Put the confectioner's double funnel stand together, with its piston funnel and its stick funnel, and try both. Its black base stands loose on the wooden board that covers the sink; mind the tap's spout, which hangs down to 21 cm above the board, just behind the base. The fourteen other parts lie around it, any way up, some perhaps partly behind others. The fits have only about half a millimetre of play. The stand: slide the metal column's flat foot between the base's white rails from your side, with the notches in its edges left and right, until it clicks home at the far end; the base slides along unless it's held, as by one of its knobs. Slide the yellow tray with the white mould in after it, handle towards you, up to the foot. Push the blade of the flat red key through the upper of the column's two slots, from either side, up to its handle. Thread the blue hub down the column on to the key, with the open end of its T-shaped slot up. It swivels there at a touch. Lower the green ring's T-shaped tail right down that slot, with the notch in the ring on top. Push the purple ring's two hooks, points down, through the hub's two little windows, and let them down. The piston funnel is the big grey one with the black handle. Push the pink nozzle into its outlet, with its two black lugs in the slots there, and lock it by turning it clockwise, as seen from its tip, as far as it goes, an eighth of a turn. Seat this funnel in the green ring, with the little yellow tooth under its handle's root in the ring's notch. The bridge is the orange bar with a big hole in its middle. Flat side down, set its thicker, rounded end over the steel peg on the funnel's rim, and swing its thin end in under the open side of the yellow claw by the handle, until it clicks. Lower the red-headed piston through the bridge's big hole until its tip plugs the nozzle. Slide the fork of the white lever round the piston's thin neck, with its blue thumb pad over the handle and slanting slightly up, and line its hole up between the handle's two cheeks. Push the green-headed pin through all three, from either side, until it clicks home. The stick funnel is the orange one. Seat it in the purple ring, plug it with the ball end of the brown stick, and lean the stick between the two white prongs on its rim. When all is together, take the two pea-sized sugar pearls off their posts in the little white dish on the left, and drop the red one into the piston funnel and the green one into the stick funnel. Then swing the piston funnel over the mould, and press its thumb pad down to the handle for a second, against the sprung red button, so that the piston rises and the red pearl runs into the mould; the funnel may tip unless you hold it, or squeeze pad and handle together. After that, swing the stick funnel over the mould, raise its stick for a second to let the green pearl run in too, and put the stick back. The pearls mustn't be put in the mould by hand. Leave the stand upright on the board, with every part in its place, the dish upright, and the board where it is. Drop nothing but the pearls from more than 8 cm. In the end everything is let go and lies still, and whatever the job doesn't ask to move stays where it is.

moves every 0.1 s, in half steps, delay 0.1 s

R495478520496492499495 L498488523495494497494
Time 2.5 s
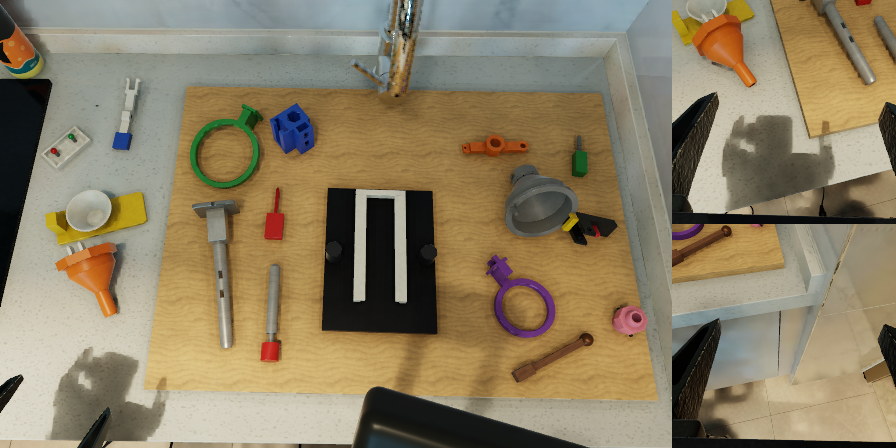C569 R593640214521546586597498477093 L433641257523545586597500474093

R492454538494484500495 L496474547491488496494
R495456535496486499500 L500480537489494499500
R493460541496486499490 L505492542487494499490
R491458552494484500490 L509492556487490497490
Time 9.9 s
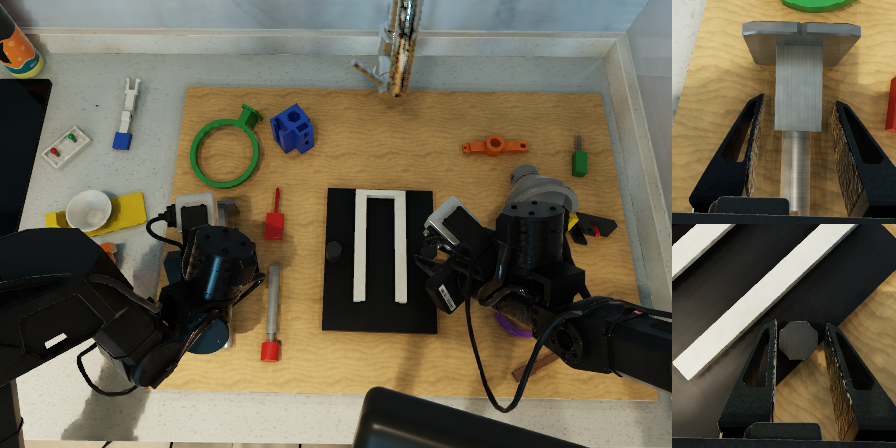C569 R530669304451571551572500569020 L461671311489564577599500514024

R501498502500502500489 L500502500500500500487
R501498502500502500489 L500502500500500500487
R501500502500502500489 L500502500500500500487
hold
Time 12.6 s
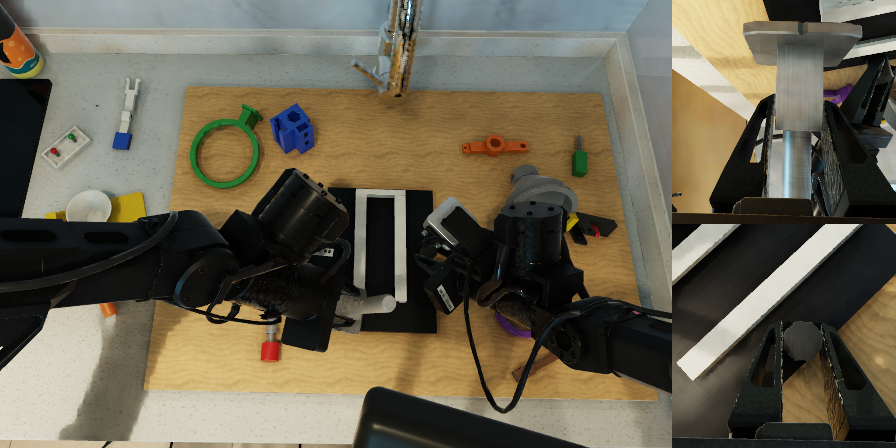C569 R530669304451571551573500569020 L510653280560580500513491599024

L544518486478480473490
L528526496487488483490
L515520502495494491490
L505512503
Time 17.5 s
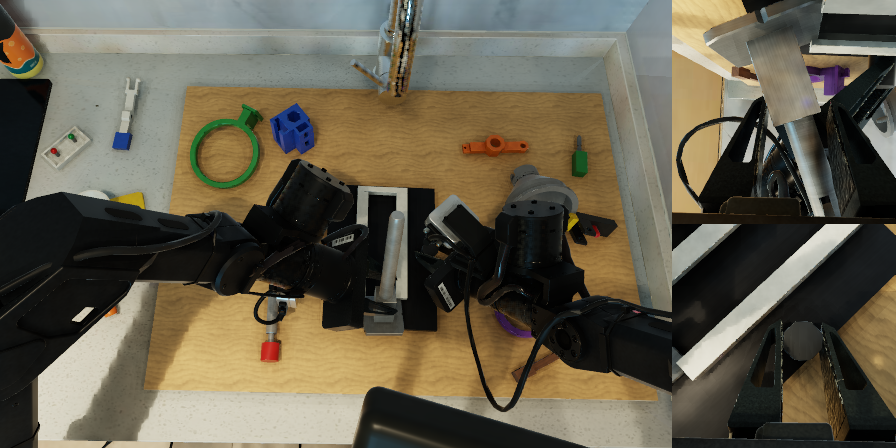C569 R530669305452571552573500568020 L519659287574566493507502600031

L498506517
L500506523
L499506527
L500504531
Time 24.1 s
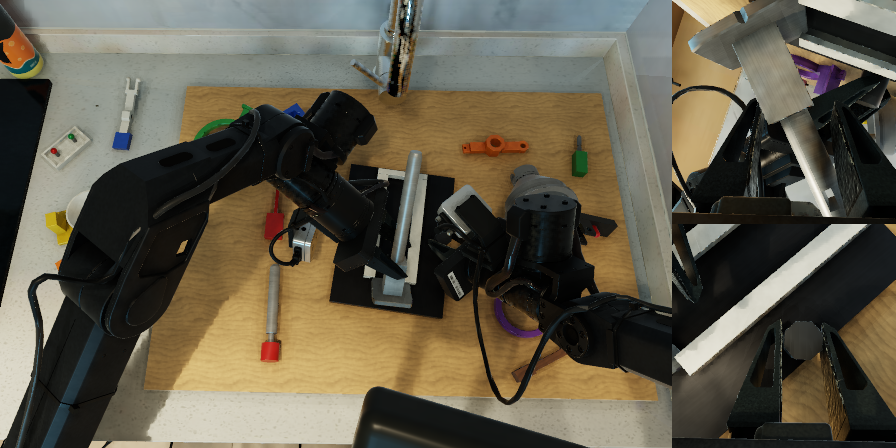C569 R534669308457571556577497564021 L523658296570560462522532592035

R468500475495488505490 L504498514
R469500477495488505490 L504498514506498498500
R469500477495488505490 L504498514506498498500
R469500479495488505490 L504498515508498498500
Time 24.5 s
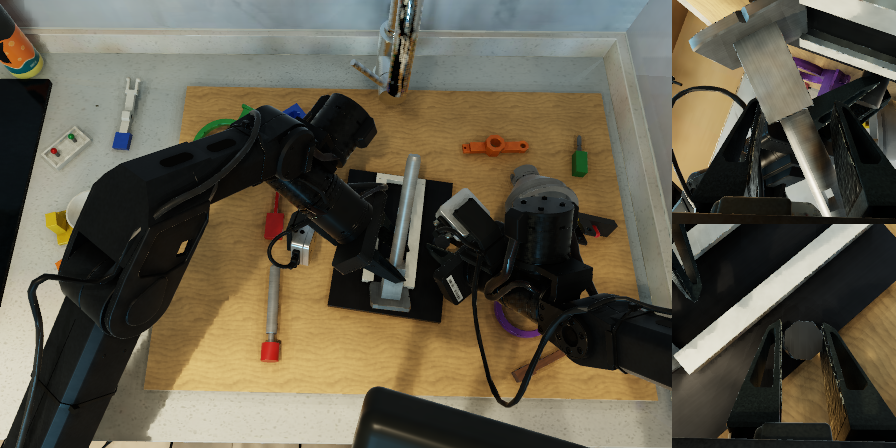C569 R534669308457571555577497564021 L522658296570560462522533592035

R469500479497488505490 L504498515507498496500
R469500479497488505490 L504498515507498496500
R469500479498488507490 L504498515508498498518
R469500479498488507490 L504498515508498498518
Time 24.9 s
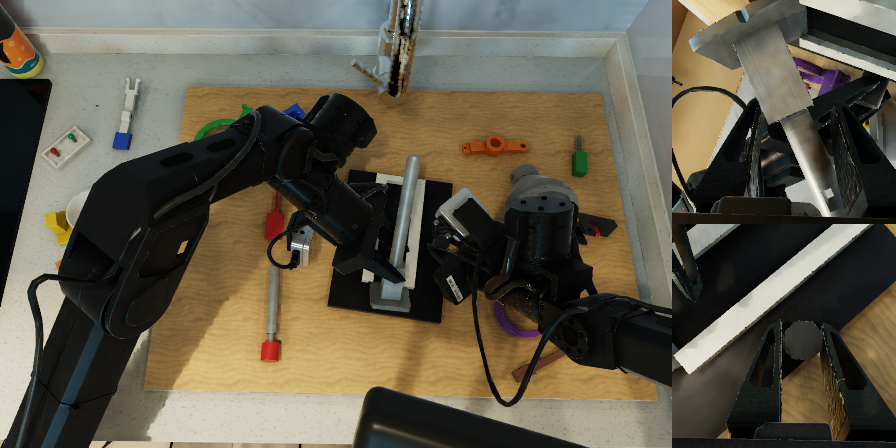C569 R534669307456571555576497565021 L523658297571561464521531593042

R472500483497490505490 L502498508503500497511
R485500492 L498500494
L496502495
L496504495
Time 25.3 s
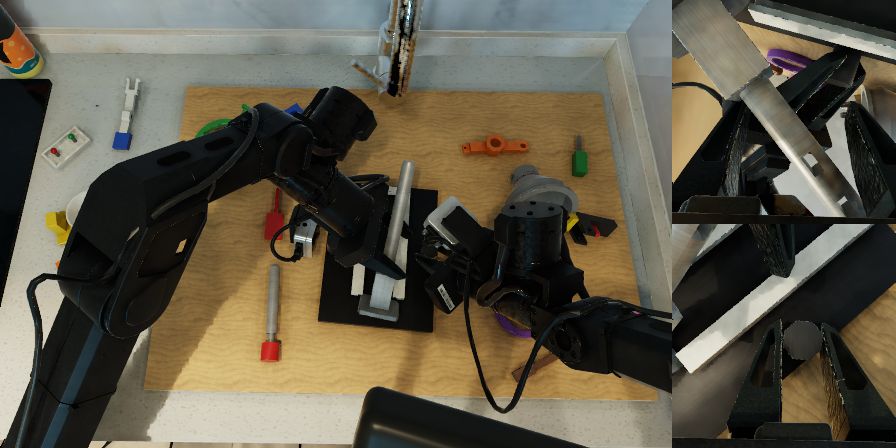C569 R530669305452571551573500568020 L523658299572560466522528594052

L485490504
L474478511
L456466522
L447458525502498499500
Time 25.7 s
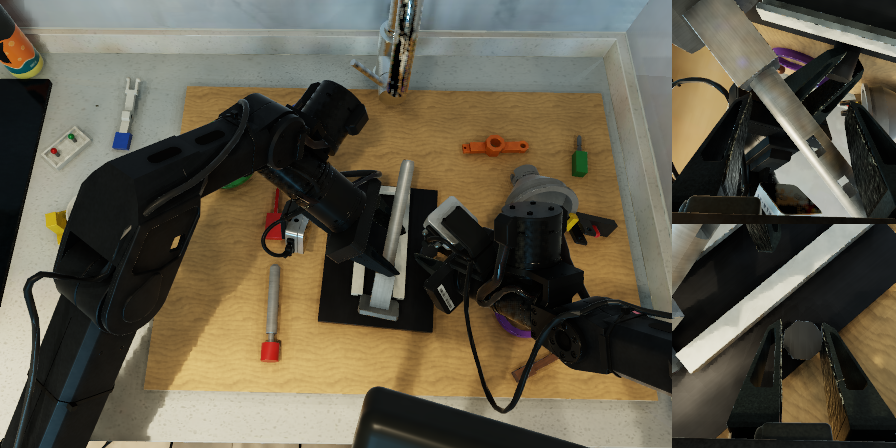C569 R530669305452571551573500568020 L519654300571560464522529593052

L434468524503494503500
L428480518505492505500
L422488511504492507500
L452492505501496504500
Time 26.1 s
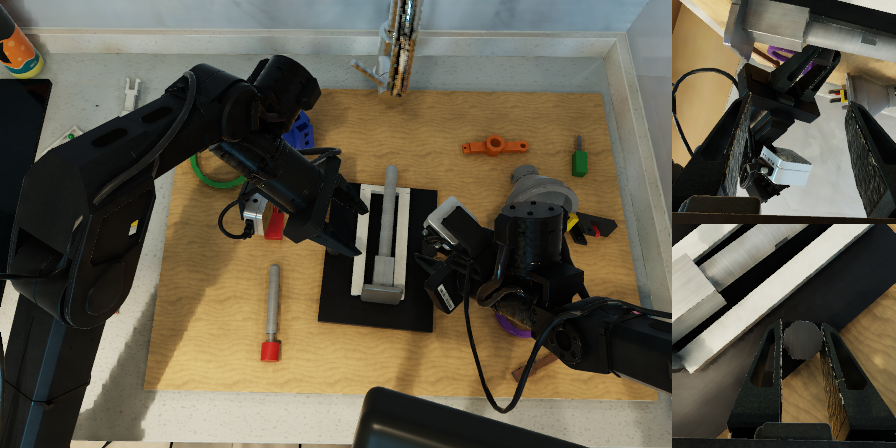C569 R530669305452571551573500569020 L504650305571564470517526595052

L454492504501494504500
L441498504504494505500
L421500507504492507500
L448496506504494505500
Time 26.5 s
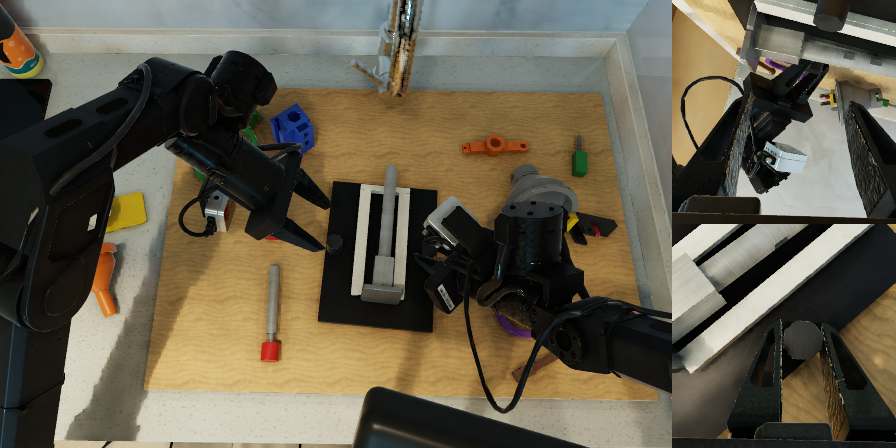C569 R530669305452571551573500569020 L494650306570566473514524596052

L449496504501494504500
L438500500502494506500
L421504505503490510500
L449500502502492506500
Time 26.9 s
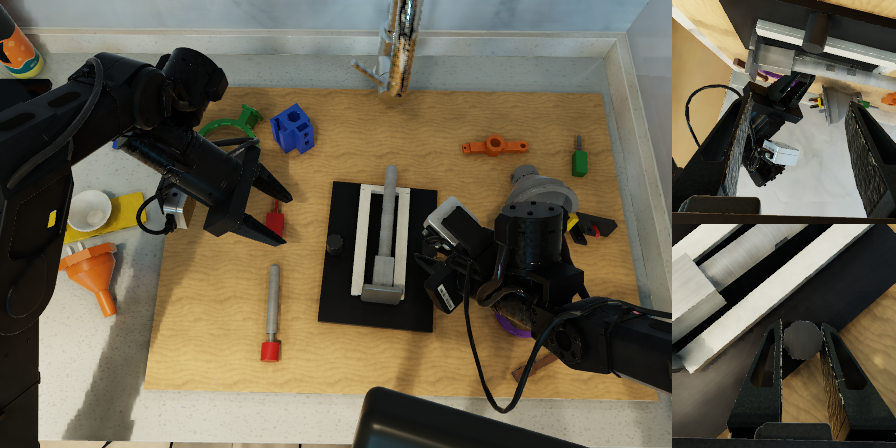C569 R530669305452571551573500569020 L483649307569569478509522597052

L451500501502492506500
L438504502504494505500
L422504505504490507500
L449504502500492506500
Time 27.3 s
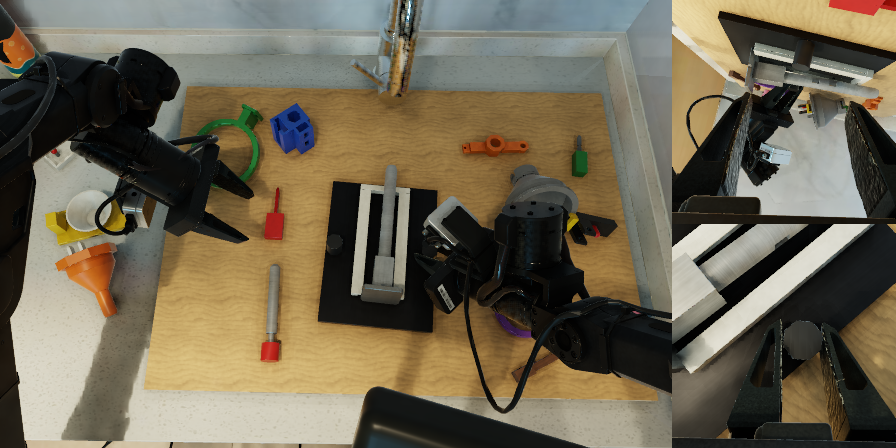C569 R530669305452571551573500569020 L470650309567573484503519598052

L451502501499494504500
L438506502504494505500
L421508507505488509500
L451504501502492506500
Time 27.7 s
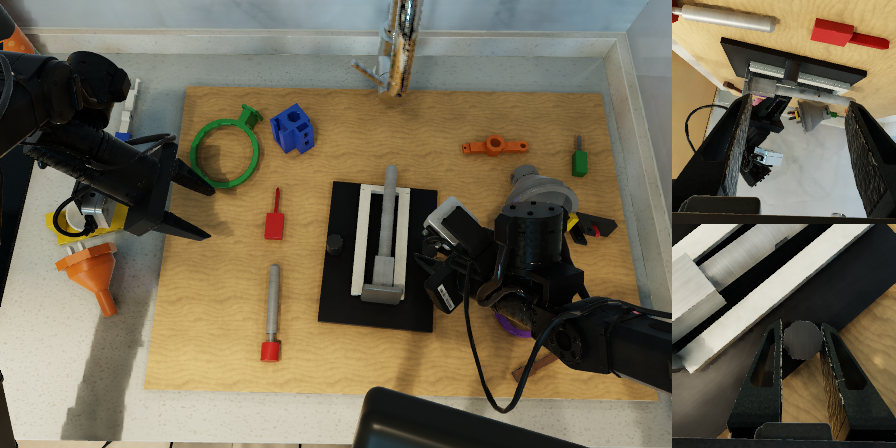C569 R530669305452571551573500569020 L459650310565575489499516599052

L451506501499494504500
L440510502502494506500
L423514506502488508500
L449510504499492504500
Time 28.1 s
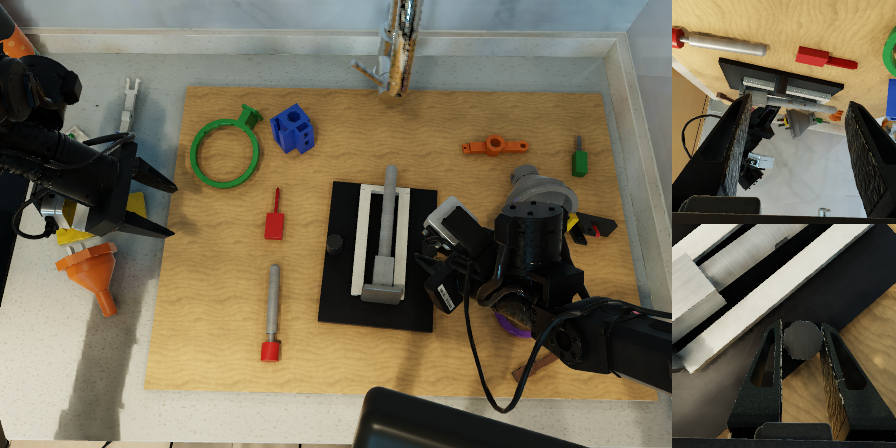C569 R530669305452571551573500569020 L448651311563578494494512599052

L449512502499492504496
L439512504502492506500
L421512507504490507500
L449510504501492504500
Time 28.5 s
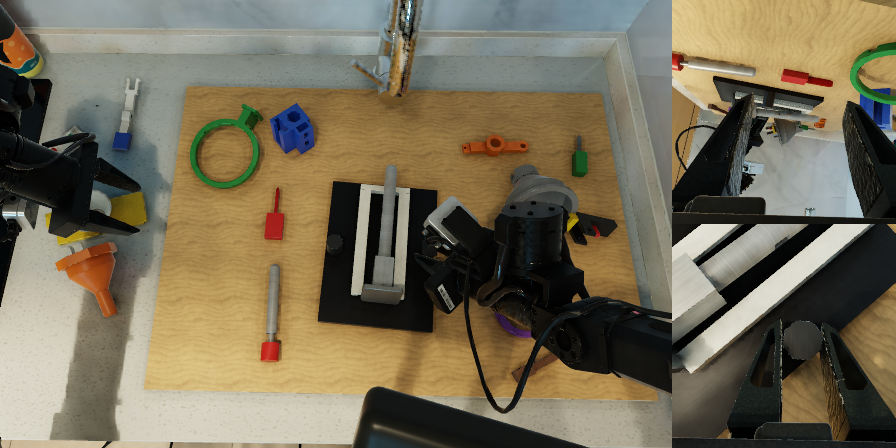C569 R530669305452571551573500569020 L437652311560580499489509599049

L449512504501492504500
L439514504502492506500
L421516505502488508500
L449514504501492504500
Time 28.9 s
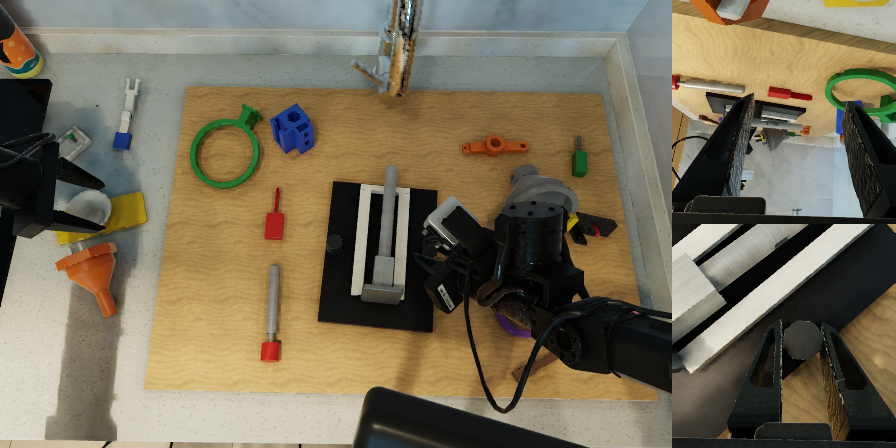C569 R530669305452571551573500569020 L425653313557582505484505599049

L451516503501492504500
L439518504504492505500
L424520504502490508500
L449516504501492504500
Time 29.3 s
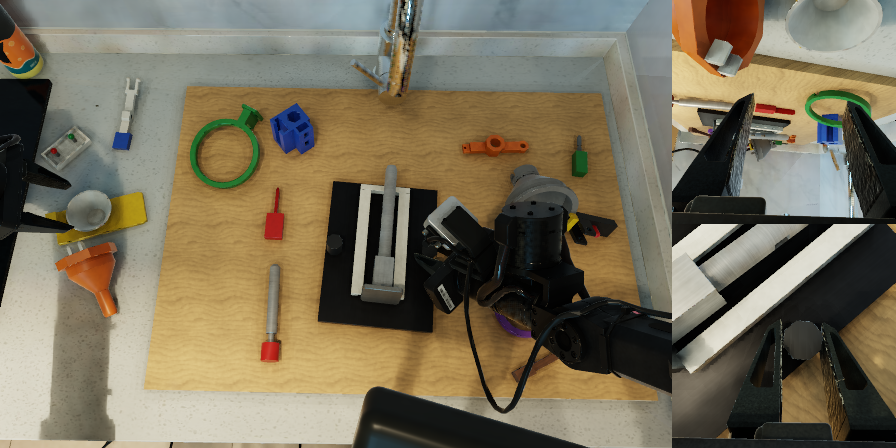C569 R530669305452571551573500569020 L413656314553584510478502598049

L457518503501494502500
L457520503501494504500
L457520503501494504500
L466518503501496504500
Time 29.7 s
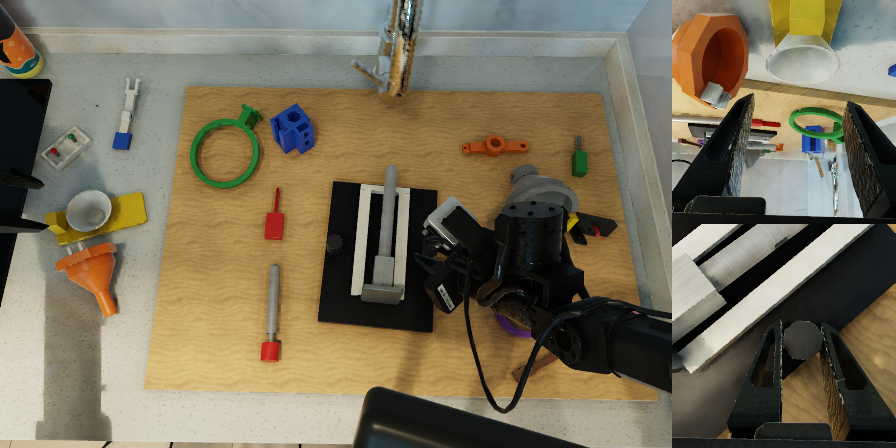C569 R530669305452571551573500569020 L406658315551585513475500597049

L472516504501496502500
L482512501
L487514499
L492516500498498501500
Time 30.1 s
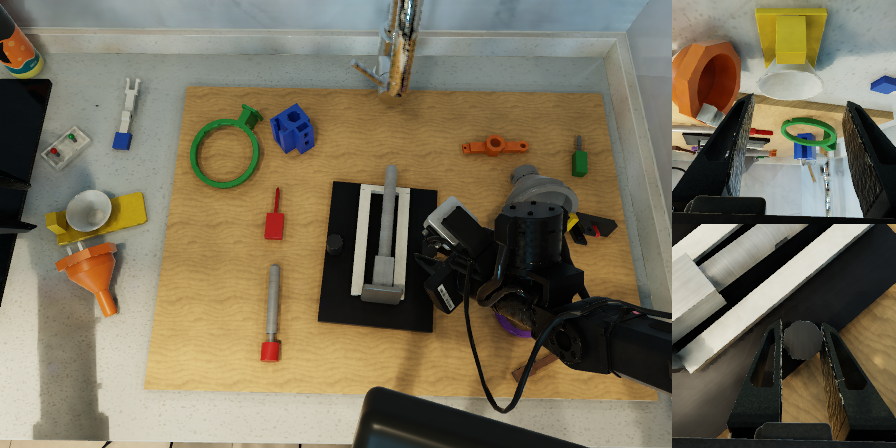C569 R530669305452571551573500569020 L403660315549586515474499596049

L490518501499496502500
L491518498
L493520496
L493518496498498501500
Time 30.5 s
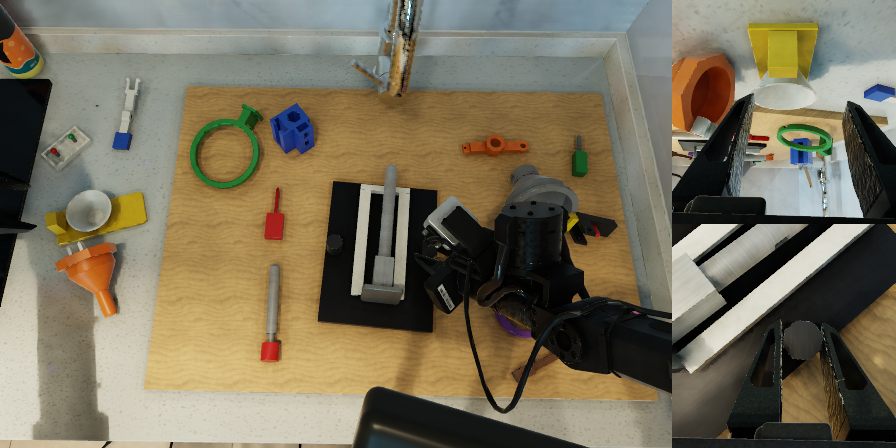C569 R530669305452571551573500569020 L401662316548586516473497596049

L495514495
L497508497
L497506497
L497506497
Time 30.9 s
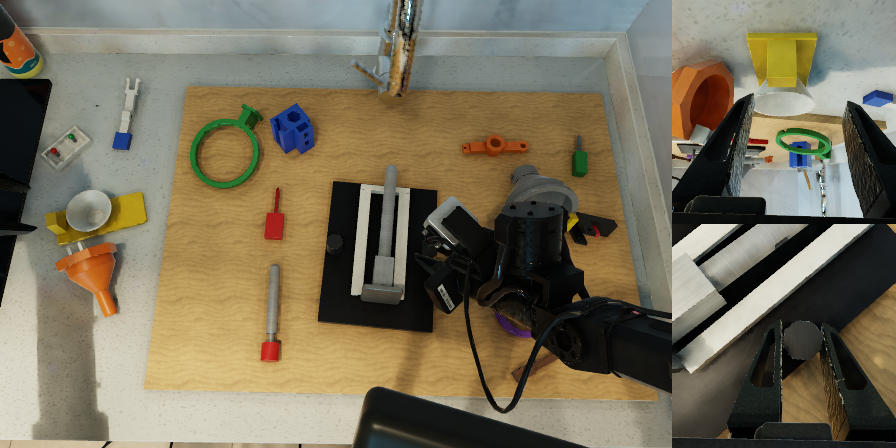C569 R530669305452571551573500569020 L401663316548586516472497596049

L497506497
L499504496
L499504498
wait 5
L511510501
L521520501501500498500
L523518500
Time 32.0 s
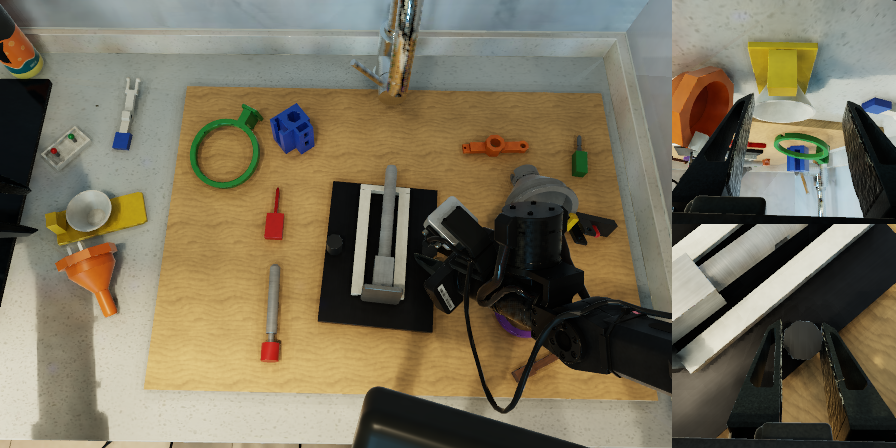C569 R530669305452571551573500569020 L401666316548586516471498596049

L519514501
L513512503
L513512503
L511508501
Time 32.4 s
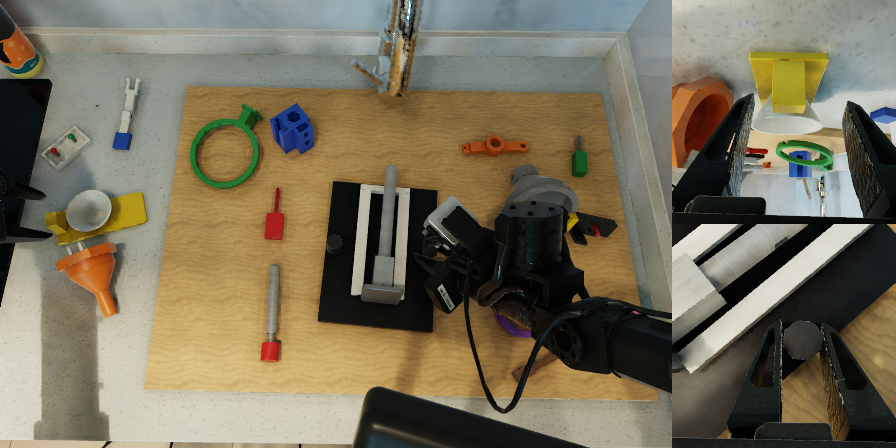C569 R530669305452571551573500569020 L403669316548586516471498596049

L511508503
L509510504
L509512504
L506508500
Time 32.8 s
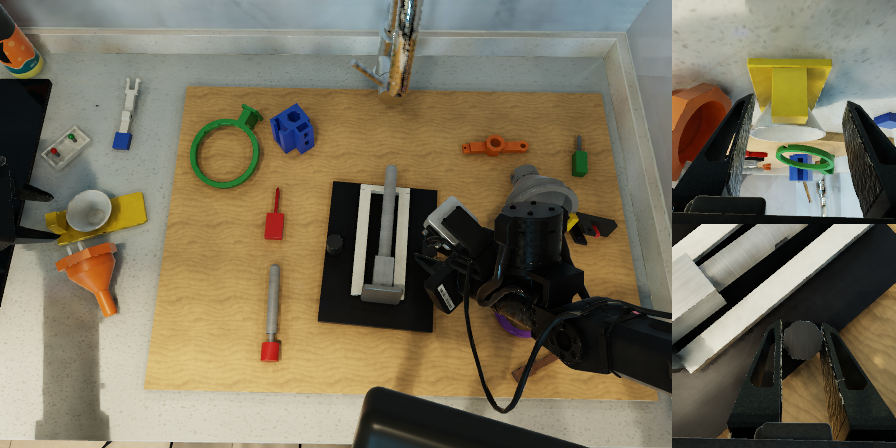C569 R530669305452571551573500569020 L405671316548586517471498596049

L506502500500502500460
L504500501500502500460
L502500501502502499473
L502498501502502499489
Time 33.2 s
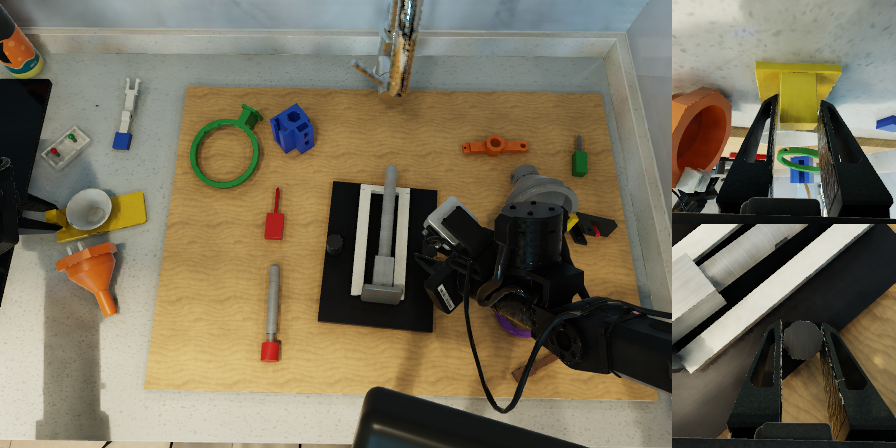C569 R530669305452571551573500569020 L405672316548586516472498596020

L502498501500500500489
L502498501500500500489
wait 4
L502498506504500499490
L503496512506500500490
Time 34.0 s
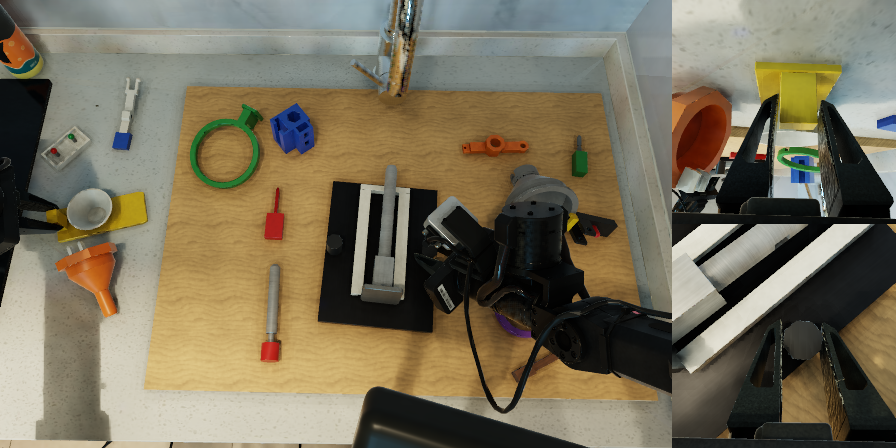C569 R530669305452571551573500569020 L405672316549586517472497596020

L504496514506502500490
L504496507504502499518
L501498502502500499518
L499498502500498500513
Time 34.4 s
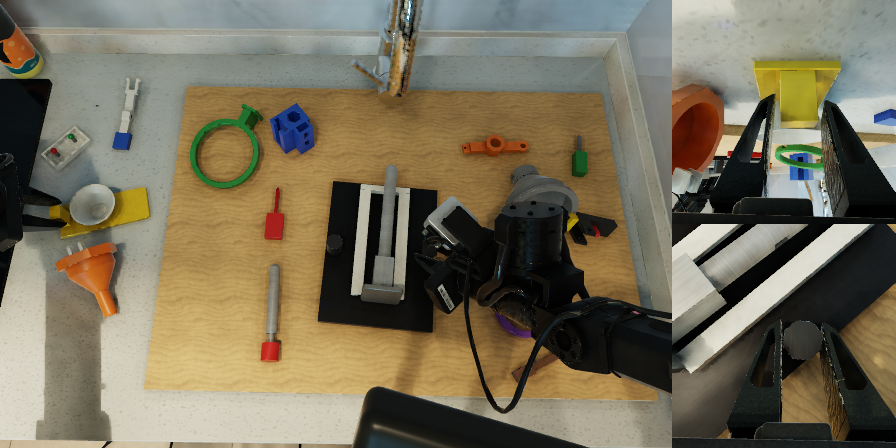C569 R530669305452571551573500569020 L406671318549585518472495596035

hold
hold
hold
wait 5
R500500500500500500518 L491488496
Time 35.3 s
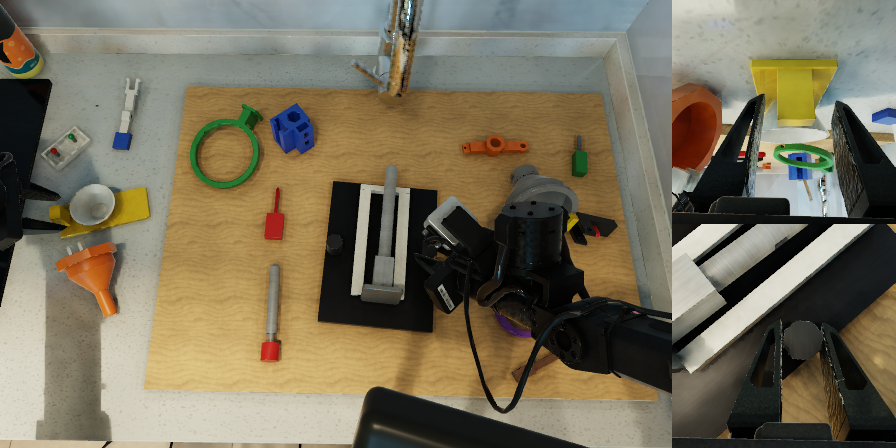C569 R530669305452571551573500569020 L406671318549585519472495596036

R501500502500500500518 L484478496
R502502499500500500513 L482476496502500501500
R503502497 L487484499
L491486498
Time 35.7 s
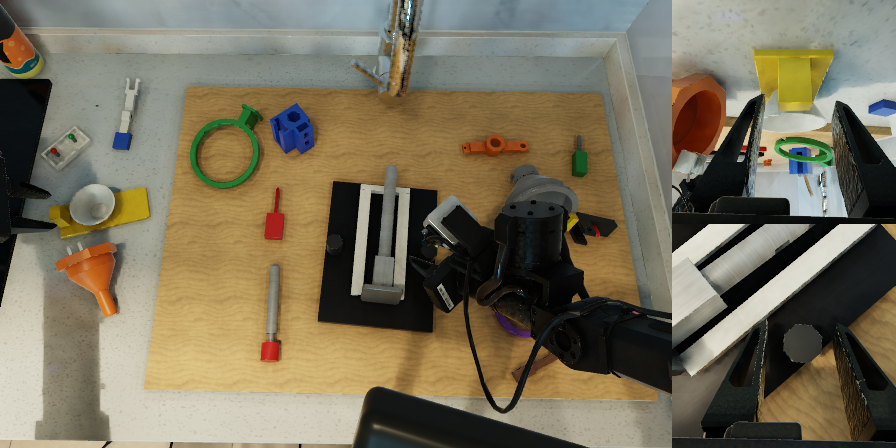C569 R530669305451570552573500569037 L404668317549585519472495596036

R501504498 L491486496
L489488497
L489488497
L489488499
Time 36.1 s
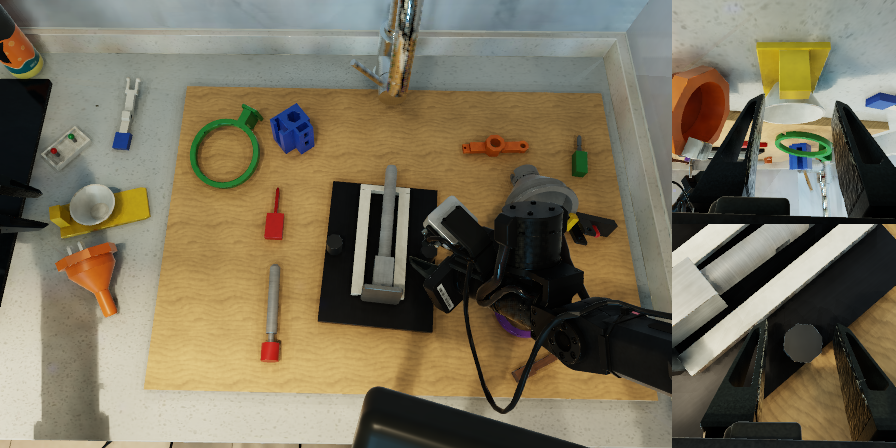C569 R530669305451570552573500569037 L403665317549585519473494596036

L491490498
L494496500
hold
hold
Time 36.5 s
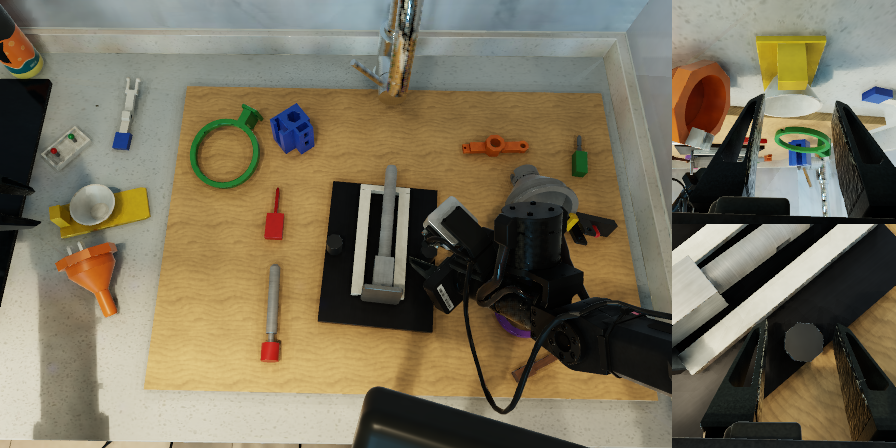C569 R530669305451571552573500569037 L402663317548585519473494596036

hold
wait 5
R511488493 L528480495511510495500
R521478484 L555460489523520492500
R529460476 L582438482534528489500
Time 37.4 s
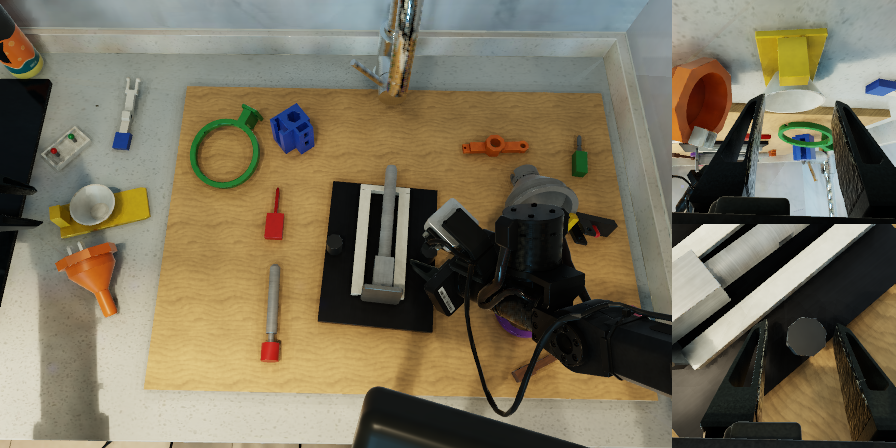C569 R532667302451571551573500569037 L407660315555581523480485597036

R533454470498502501500 L599426481546534487500
R506454476498526499500 L608426477550536486500
R474460482498550499500 L611428474550538486500
R441472487498552501500 L614434471550540484500
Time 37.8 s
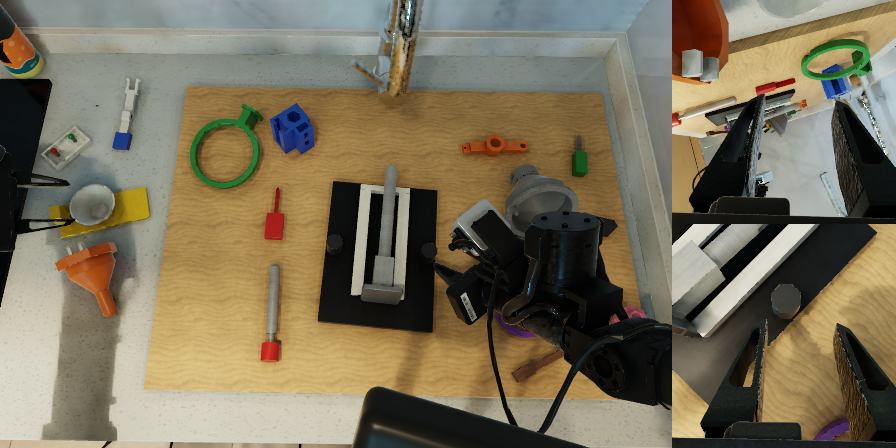C569 R534659299464572559585500552037 L425648312568566532498458591036

R436486493496552501500 L614440469552540484500
R437496503496554499500 L614446469552540484500
R434496510498556499500 L615450466552542484500
R438502515498548501505 L607458467548538485500
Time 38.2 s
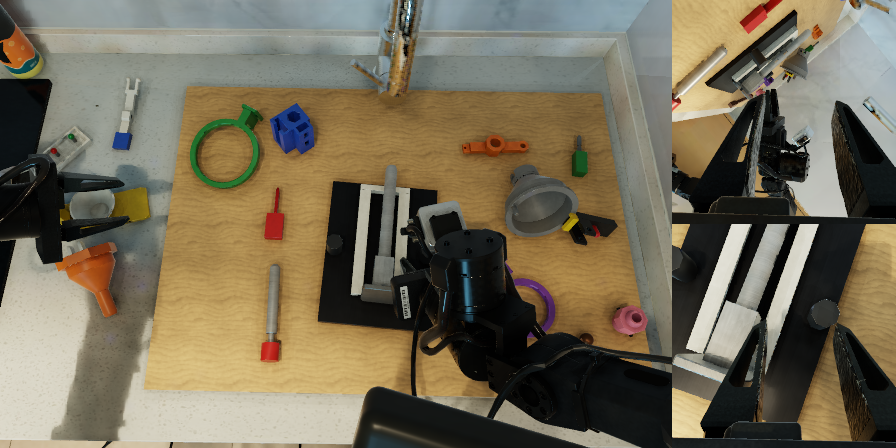C569 R524658299492575566599500512037 L446638308584545531513428568036

R445506519498540501505 L597466469544534488500
R467512524500526500500 L592474471544534488500
R480514526502516499500 L588478472544534488500
R494510516500510500500 L588488472540532487500
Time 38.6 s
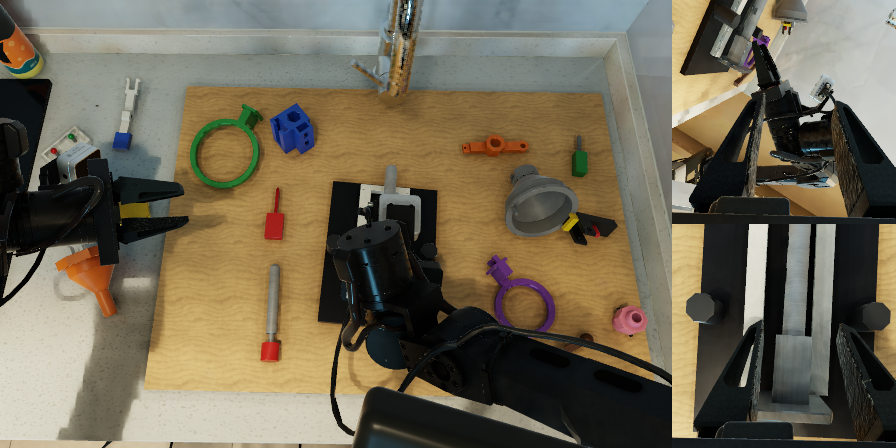C569 R516661302506575566600499491042 L464632303593529522519410539036

R496500509 L588494472538532486500
R501498504 L572502476530528488500
R501496504 L555508483523522492500
R501496504 L529508492512510497500
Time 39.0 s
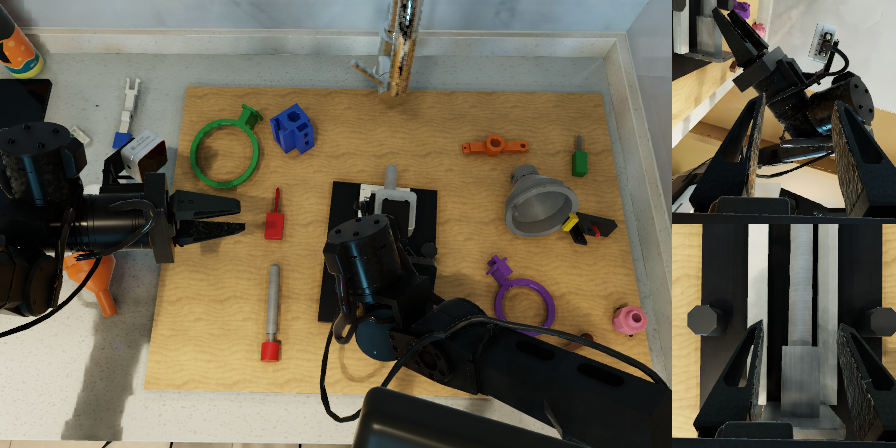C569 R516661303507575565599499490042 L478631299598518510516402513036

R501498504 L512504497
hold
hold
hold
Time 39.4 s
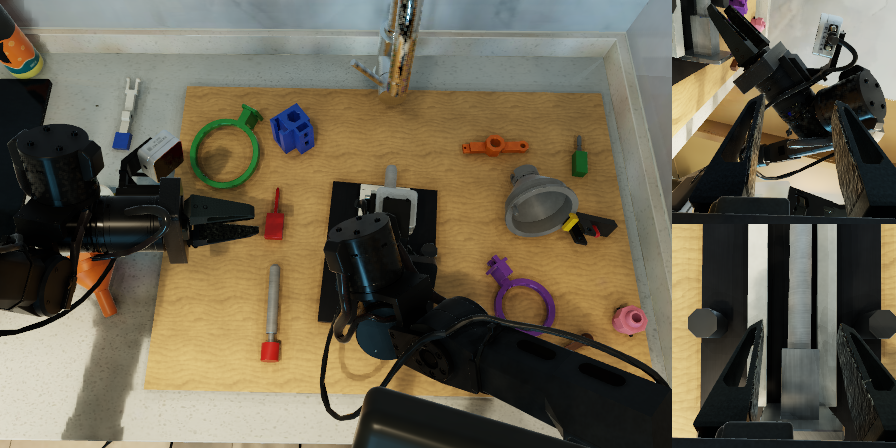C569 R516661303507575566599500489042 L480631299598517509516402512036

hold
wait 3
R503510510
R505518517498498501500
R505520519
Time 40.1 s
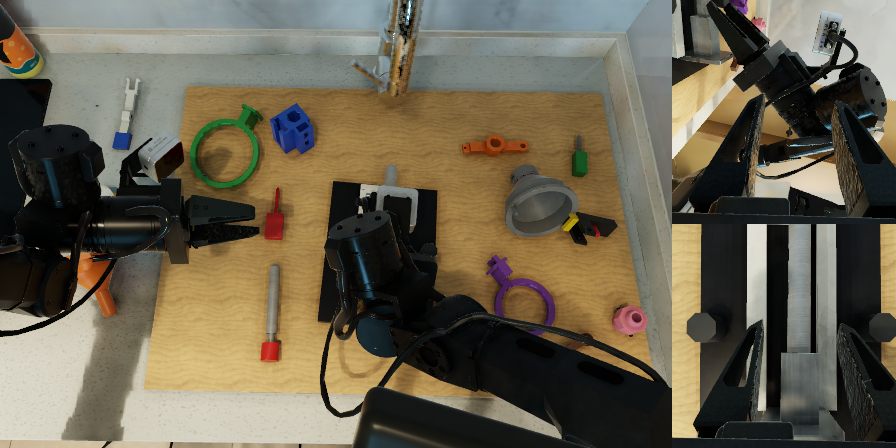C569 R516663305507575565599500489042 L480632299598517509516402512036

R505516517
R502512514
R501512510
R500510508
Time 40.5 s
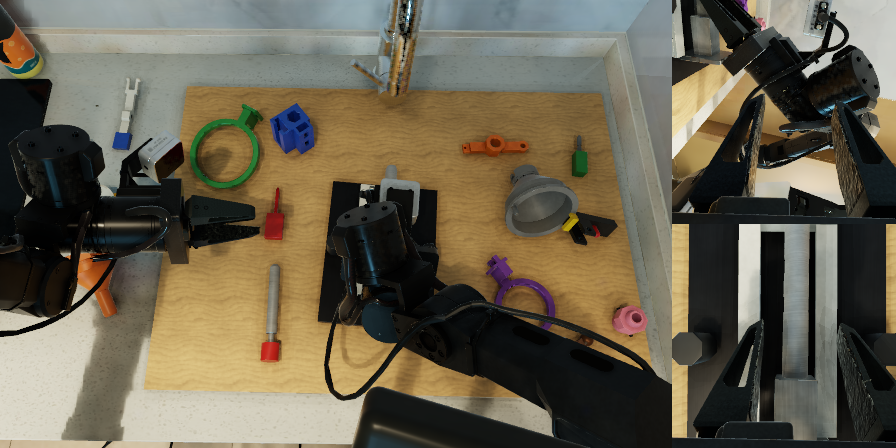C569 R517666308507576565599500489042 L480632299598517509516402512036

R498508509
R499508511
R499508511
R500506506499500498465
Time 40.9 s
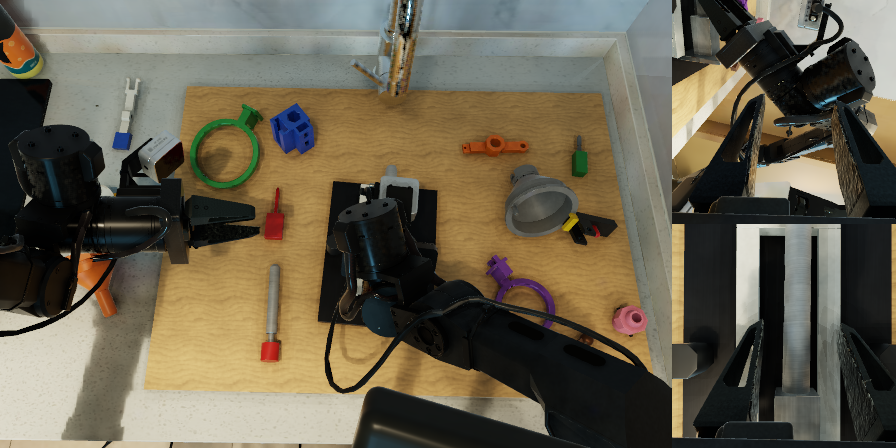C569 R517667309507576565599500489042 L480632299598517509516402512036

R499502502499500498465
R498500501500498500478
R500500500500498500491
R500500500500500500491
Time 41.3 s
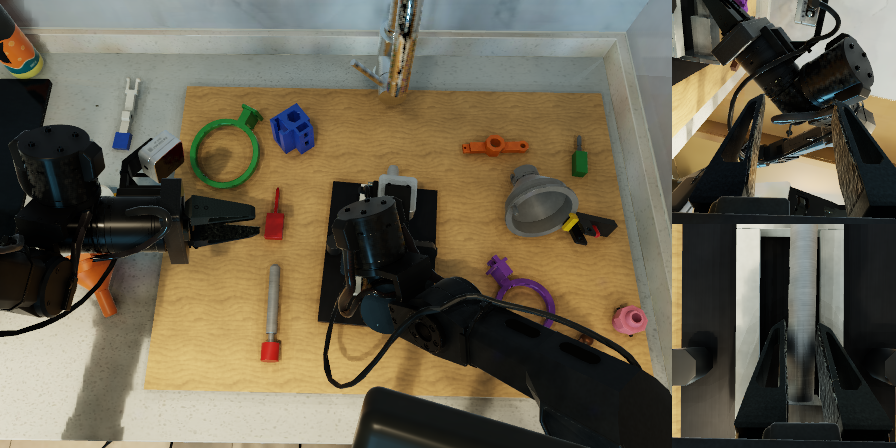C569 R517668310507576565599499490016 L480632299598517509516402512036

R500500500500500500491
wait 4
R500476500
R498452499501502502490
R493428498512490499490
R485406500528480496490
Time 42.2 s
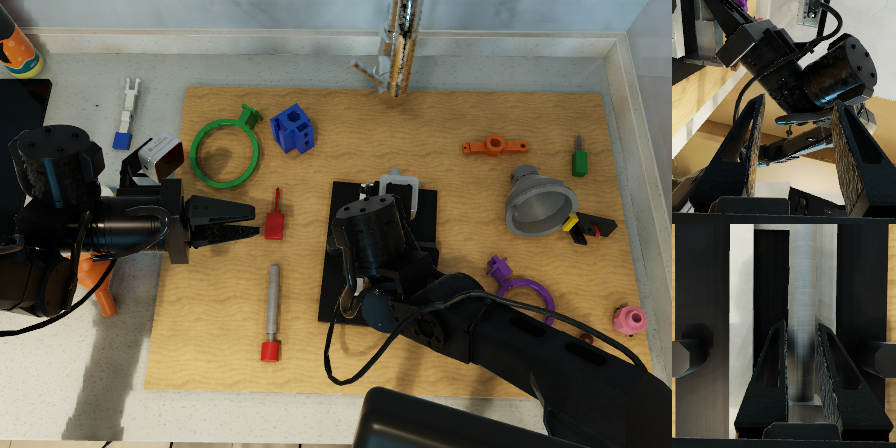C569 R518664309507576565600496493016 L480632299598517509516402512036

R484408494536474496490
R482428488536468494490
R483446484537466492490
R483450482541464491490
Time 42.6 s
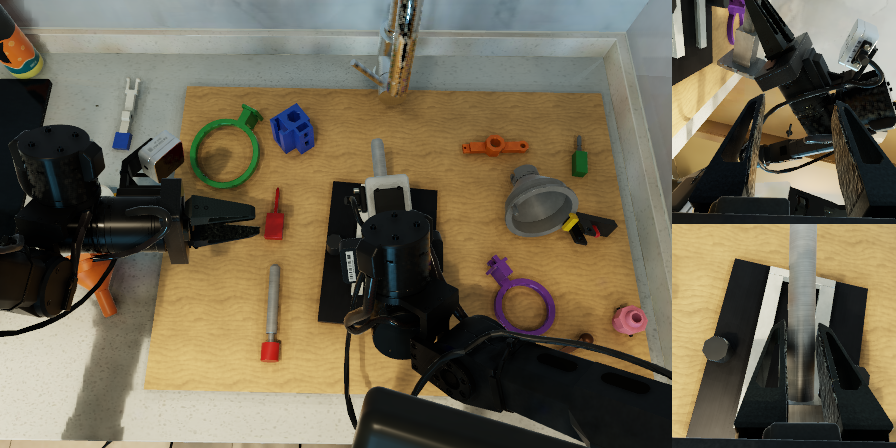C569 R514650308495557582598488515016 L480632299598517509516402512036

R483448484547462489490
R488448485549460491490
R487454483549458491490
R487460483551458488490
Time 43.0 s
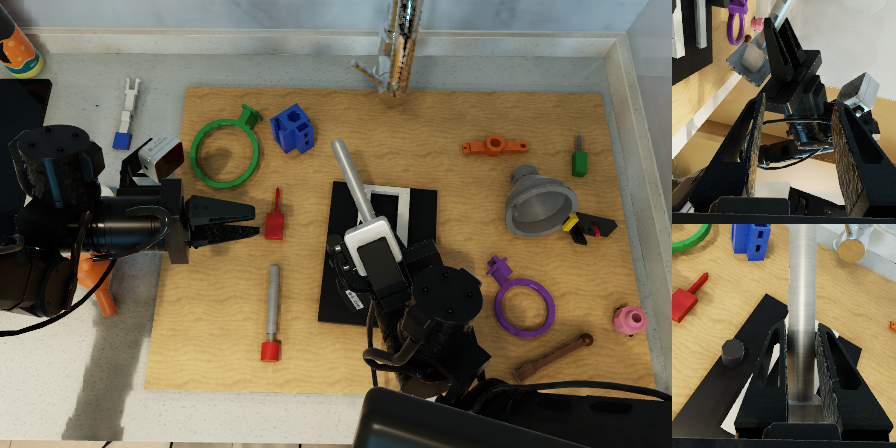C569 R509642304467527590585467541016 L480632299598517509516402512036

R488464485551458488490
R486468485549458489490
R488470485548458487490
R488470485551458488490
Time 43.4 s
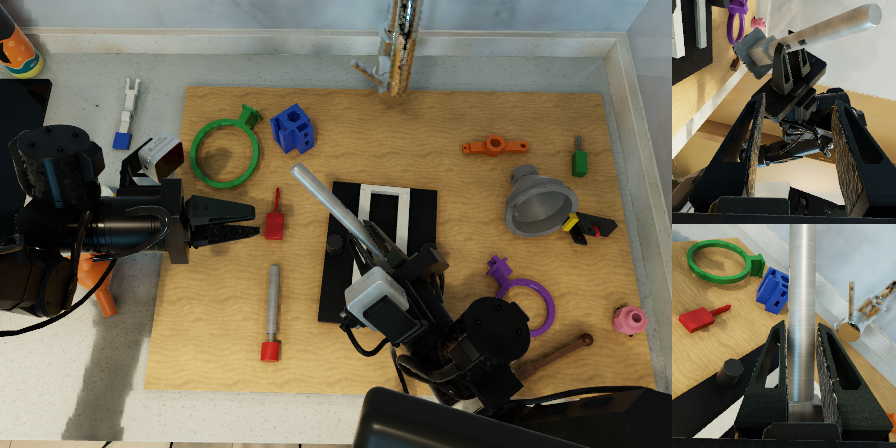C569 R506638301443506582567447551016 L480632299598517509516402512036

R488470487553458488490
R489474489553458488490
R487476489551458488490
R487476491553458488490
